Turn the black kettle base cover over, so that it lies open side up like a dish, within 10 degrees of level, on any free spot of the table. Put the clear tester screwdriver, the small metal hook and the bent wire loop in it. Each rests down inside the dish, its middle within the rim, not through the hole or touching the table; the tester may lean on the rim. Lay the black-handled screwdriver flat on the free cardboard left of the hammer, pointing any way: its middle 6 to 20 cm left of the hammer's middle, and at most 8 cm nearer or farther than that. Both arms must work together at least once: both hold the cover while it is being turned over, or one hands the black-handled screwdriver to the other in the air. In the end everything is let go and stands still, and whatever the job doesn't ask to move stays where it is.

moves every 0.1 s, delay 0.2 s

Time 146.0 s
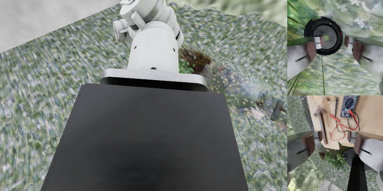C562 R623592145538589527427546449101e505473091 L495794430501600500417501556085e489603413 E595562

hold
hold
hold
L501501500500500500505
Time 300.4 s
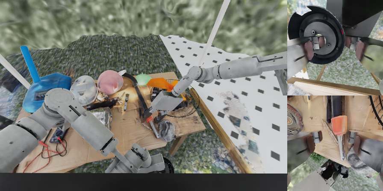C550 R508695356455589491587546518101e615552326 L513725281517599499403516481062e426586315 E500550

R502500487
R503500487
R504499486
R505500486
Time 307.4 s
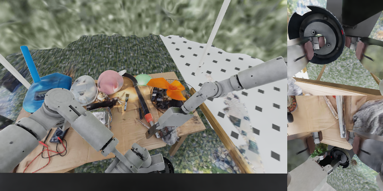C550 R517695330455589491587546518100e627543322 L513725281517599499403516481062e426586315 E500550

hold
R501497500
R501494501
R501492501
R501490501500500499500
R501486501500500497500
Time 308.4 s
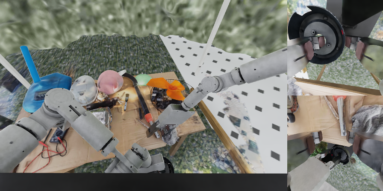C550 R519688329460591491589541519100e623533320 L513725281517599499403516481062e426586315 E500550

R517489498501500495500
R514491498501500497500
R510493499501500498500
R506496499
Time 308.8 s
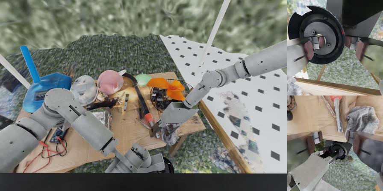C550 R524684328465593492591536519100e621525318 L513725281517599499403516481062e426586315 E500550

R502498501
hold
hold
hold
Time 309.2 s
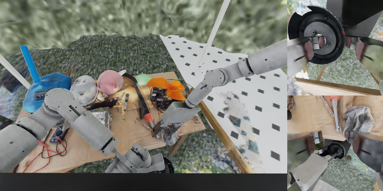C550 R526682328466594492592535520100e621523317 L513725281517599499403516481062e426586315 E500550

R501500495
R501501489500499500500
R503502479500497500500
R504502471500496500500
R505502467500496500500
R505502467500497500500
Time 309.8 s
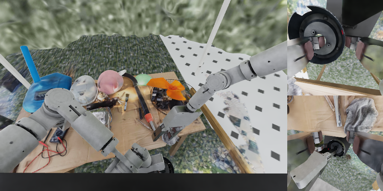C550 R527683319467594491591534523100e621521317 L513725281517599499403516481062e426586315 E500550

R504506473500497499500
R503509479
R502513487
R501516494
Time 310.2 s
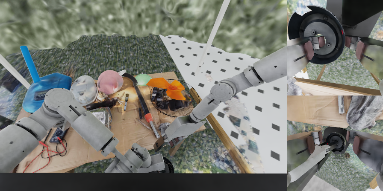C550 R529686307468594490590534527100e619520316 L513725281517599499403516481062e426586315 E500550

R500517497
R500518497
R500517497
R500515498
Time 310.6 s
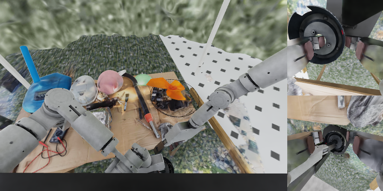C550 R529692306468594490590534527100e616524318 L513725281517599499403516481062e426586315 E500550

R500508504
R500502508
R499499510
R499499510
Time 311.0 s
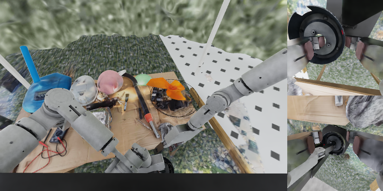C550 R529697307468594490590533527101e615528320 L513725281517599499403516481062e426586315 E500550

R499500510
R499500511
R499499511
R499499510
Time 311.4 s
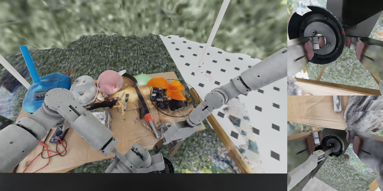C550 R529697311468594490590533527101e617529320 L513725281517599499403516481062e426586315 E500550

R499500507
R500499504
R499493499
R498489496
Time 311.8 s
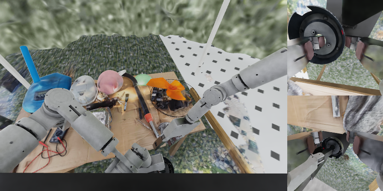C550 R529697315468594490590533527101e618530320 L513725281517599499403516481062e426586315 E500550

R498481498
R498474499
R498478501
R498485501
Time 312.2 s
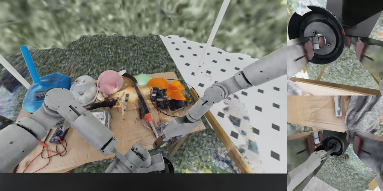C550 R528689313468594490590533527101e618525319 L513725281517599499403516481062e426586315 E500550

R499492501
R500497501
hold
hold
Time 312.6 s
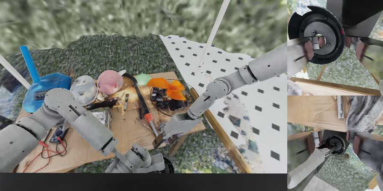C550 R528686314468594490590533527101e619522317 L513725281517599499403516481062e426586315 E500550

hold
R500500504500500501500
R500501509499500502500
R500501518499502504500
R500501526499504506500
R501502528498504506500
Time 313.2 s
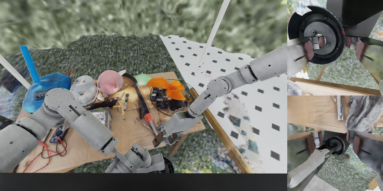C550 R528685317466593490589536527101e623524317 L513725281517599499403516481062e426586315 E500550

R501502529498504506500
R500506523498503504500
R500509517499502502500
R499509511
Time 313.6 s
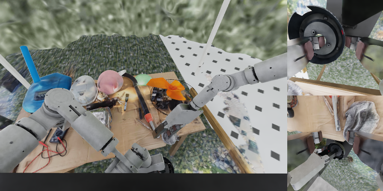C550 R528687330457590489587544521101e634535318 L514725281517599499403516481062e426586315 E500550

R499508506
R500505502
hold
hold
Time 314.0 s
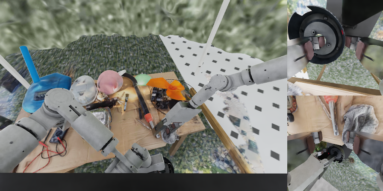C550 R527689332456589489587545520101e635540319 L513725281517599499403516481062e426586315 E500550

hold
R500501500
R500502500
R500500500
R500500500
R500499500
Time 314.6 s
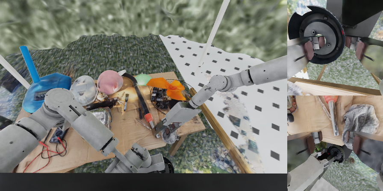C550 R527690332456589489587546520101e635540319 L513725281517599499403516481062e426586315 E500550

R500498500
R500498500
R500498499
R500497499
R500498500
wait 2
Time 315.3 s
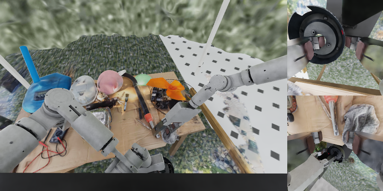C550 R527690332456589489587545520101e635540319 L513725281517599499403516481062e426586315 E500550

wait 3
R500500502
R500501504
R500501507
R500500509
R500500509
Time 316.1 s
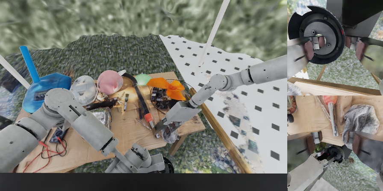C550 R527690334456589489587545520101e634540319 L513725281517599499403516481062e426586315 E500550

R500500509
R501500509
R501500510
R500495507
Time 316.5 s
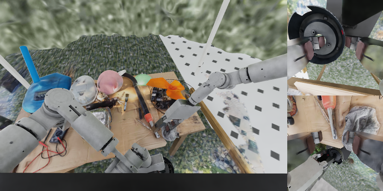C550 R527690338456589490587545520101e634541319 L513725281517599499403516481062e426586315 E500550

R500490503
R499490493
R498491485501500498500
R497492474501500496500e487474498
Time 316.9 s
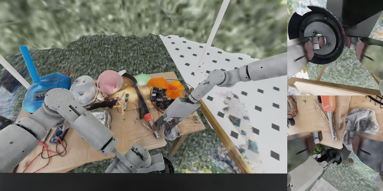C550 R527687338456589489587545520101e633539319 L513725281517599499403516481062e426586315 E500550

R497493468501500496500
R497494466500499496500
R497495467500499496500
R497496477
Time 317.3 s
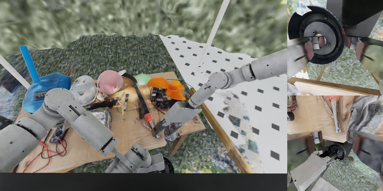C550 R526684326461592490590540519101e629530318 L513725281517599499403516481062e426586315 E500550

R499497485501499499500
R500498493e491490498
R500499498e494494499
hold
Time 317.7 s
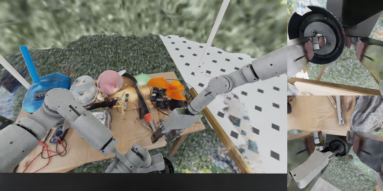C550 R525683319463593490590538520101e624524317 L513725281517599499403516481062e426586315 E500550

hold
hold
R497502504
R495504509
R492507514499500502500
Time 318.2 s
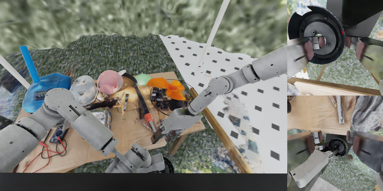C550 R525684319464593491590537521101e623523317 L513725281517599499403516481062e426586315 E500550

R489509516
R489511514499501502500
R489512511
R490514507
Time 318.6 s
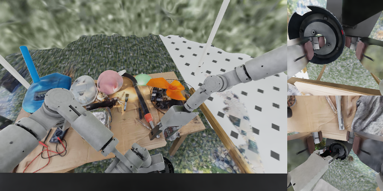C550 R522687325462592490590539520101e622529319 L513725281517599499403516481062e426586315 E500550

R491516504
R494514501
R497510499
R499507499
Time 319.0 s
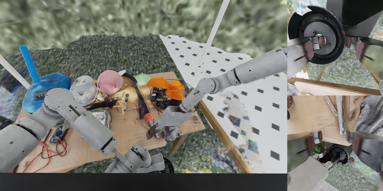C550 R518693328461592490589540520101e619535322 L513725281517599499403516481062e426586315 E500550

R499506500
R499503500
hold
hold
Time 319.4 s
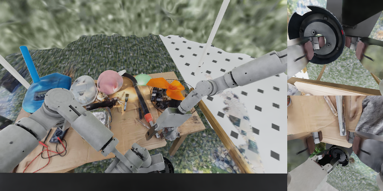C550 R517696328461592490589540520101e618538323 L513725281517599499403516481062e426586315 E500550

hold
R501500496
R502500491
R503500488
R503500487
R500500488
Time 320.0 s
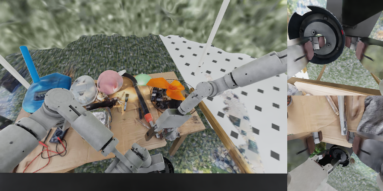C550 R517696325460591490589541520101e618537323 L513725281517599499403516481062e426586315 E500550

R497500488
R493500491
R490500493
R488499495
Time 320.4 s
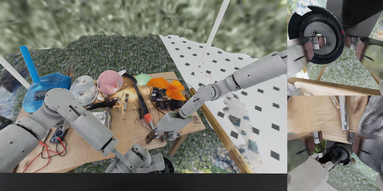C550 R516696321461591490589541520101e616536323 L513725281517599499403516481062e426586315 E500550

R487499495
R487500496
R487500497
R487500497
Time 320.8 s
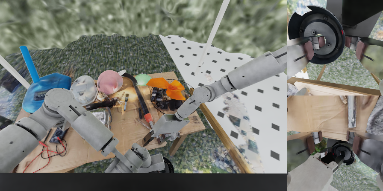C550 R511696318461591490589541520101e612536323 L513725281517599499403516481062e426586315 E500550

R486500497
R490496498
R494492498
R502489497500503501500
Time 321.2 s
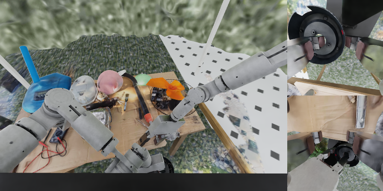C550 R506696317461591490589540520101e607535324 L513725281517599499403516481062e426586314 E500550

R508487497500505503500
R516488494500509505500
R521489493499513506500
R519496487499511505500
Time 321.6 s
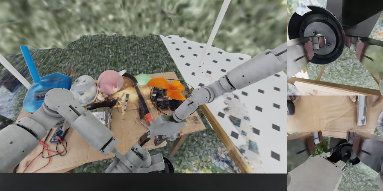C550 R508691316456590493589545513101e613533322 L513725281517599499403516481062e426586315 E500550

R513501486499509504500
R510506481499507503500
R507509480500506503500
R506509482499504502500
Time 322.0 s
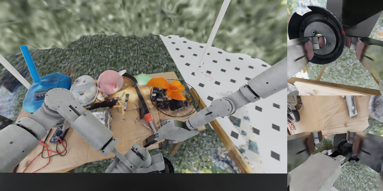C550 R513690311450587499587550501101e623533320 L513725281517599499403516481062e426586315 E500550

R504507486499503501500
R502504493
R500501498
hold
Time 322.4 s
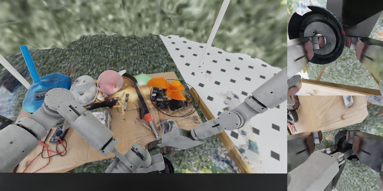C550 R516693305448585502585552496101e625537321 L513725281517599499403516481062e426586315 E500550

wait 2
R500500499
R500501499
R499502500
R499502500
hold
R499501500
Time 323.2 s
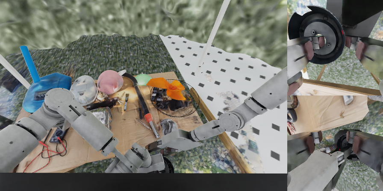C550 R516694304448585502585552495101e624538321 L513725281517599499403516481062e426586315 E500550

R499502500
R499502500
R499502500
R499502500e493498501
